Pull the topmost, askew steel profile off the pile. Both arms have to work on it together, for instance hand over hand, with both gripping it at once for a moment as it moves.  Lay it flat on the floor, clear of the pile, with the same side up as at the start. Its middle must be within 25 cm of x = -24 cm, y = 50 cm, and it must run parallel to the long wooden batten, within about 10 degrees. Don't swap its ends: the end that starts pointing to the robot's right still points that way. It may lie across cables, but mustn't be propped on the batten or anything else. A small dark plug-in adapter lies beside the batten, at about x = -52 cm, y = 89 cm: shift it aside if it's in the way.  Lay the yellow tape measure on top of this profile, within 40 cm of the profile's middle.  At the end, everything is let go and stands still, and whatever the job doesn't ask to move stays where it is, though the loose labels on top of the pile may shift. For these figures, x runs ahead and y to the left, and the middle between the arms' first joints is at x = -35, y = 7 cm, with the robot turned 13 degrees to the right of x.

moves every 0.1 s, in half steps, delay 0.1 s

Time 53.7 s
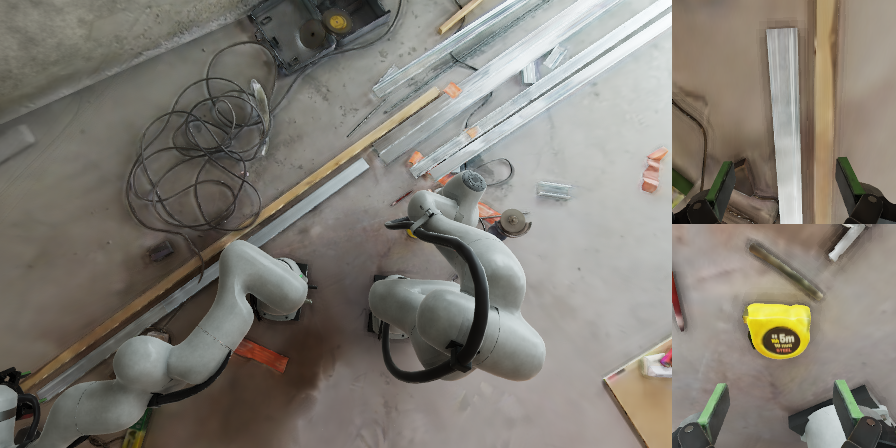C581 R577805296482597481572500430091e565659226 L271787168492599494441500580090e394721197

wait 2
R498516500
R498534500500500502500
R498562502
R498586504
R498596502
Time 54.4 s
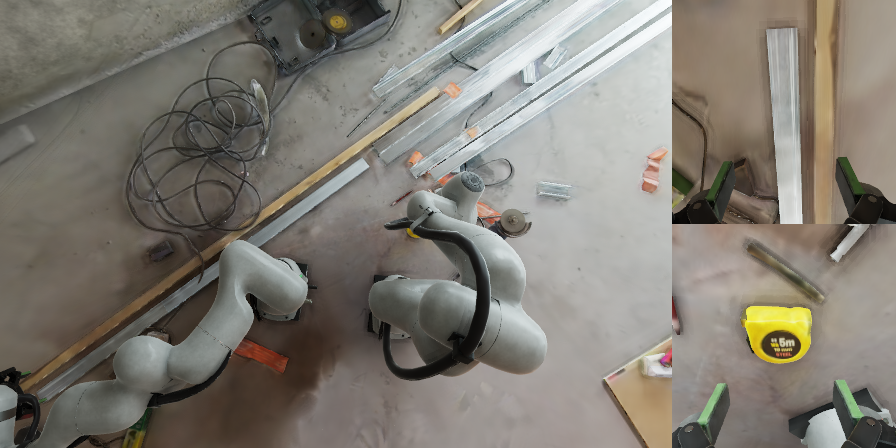C581 R576808295482597481572500430091e566659230 L271787168492599494441500580090e394721197

R500600500
R506584499
R510570501
R515546505500496496460
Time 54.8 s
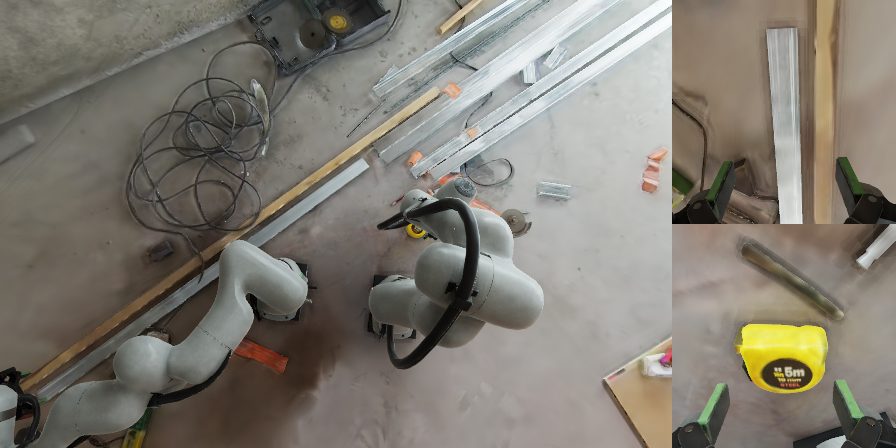C581 R575820295480596481571500430091e565659247 L271787168492599494441500580090e394721197

R513526509502498498460
R511514509504498498461
R507508509506500499472
R505506510506500499478
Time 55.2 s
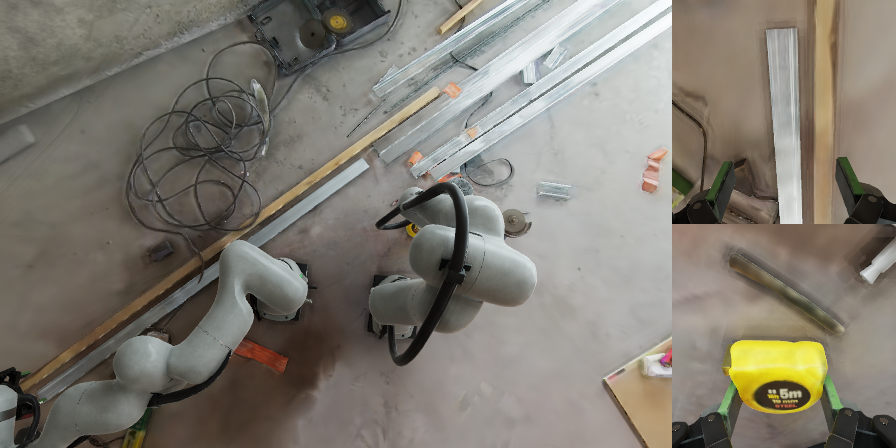C581 R576824294482596479572498431071e564661255 L271787168492599494441499580090e394721197

R505506510506500499478
R505506510506500499478
R505506510
R505506510
R505506510
R505506510
R505488510
R505472510
R489432511
R469396511506504501490
R439398516508506503490
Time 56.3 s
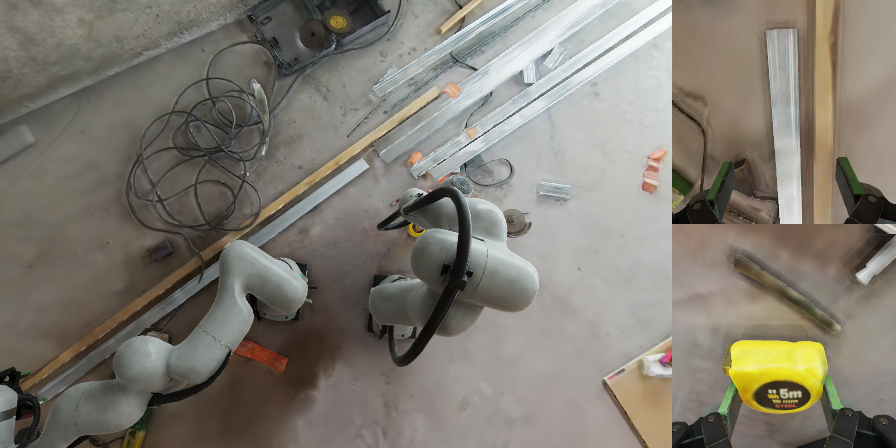C581 R576821295484596477573496432071e564660251 L271787168491599494441499580090e394721197

R417414518510508503490
R407438511508508503490
R402464504506506501490
R398480504504506502490
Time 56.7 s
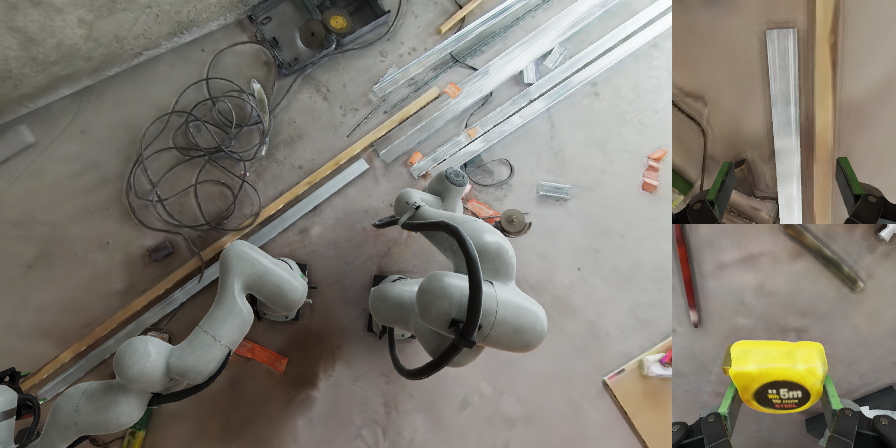C581 R566810298483596480572498431071e565659234 L271787168491599494441499580090e394721197

R394488506502506502490
R392492508502508502490
R393492512504508502490
R395494514504508502490
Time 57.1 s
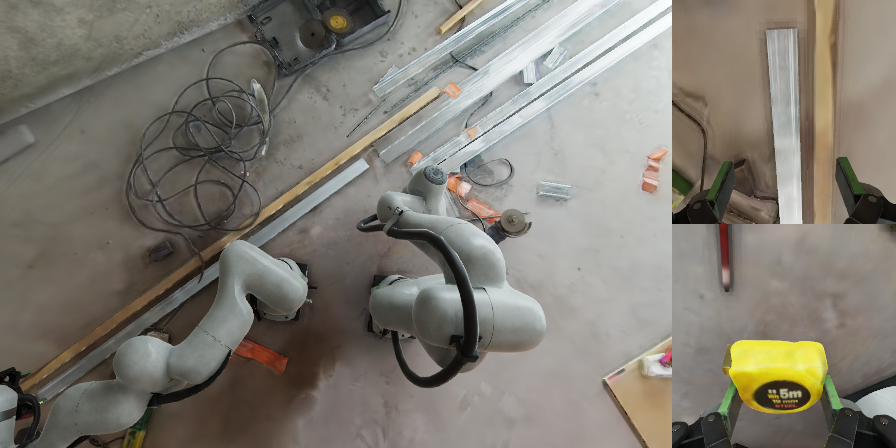C581 R551808299483596479571497430071e564658232 L271787167491599494441499580090e394721197

R397494518506508501490
R397496520506508501490
R400496522506510501490
R399500520504510502490
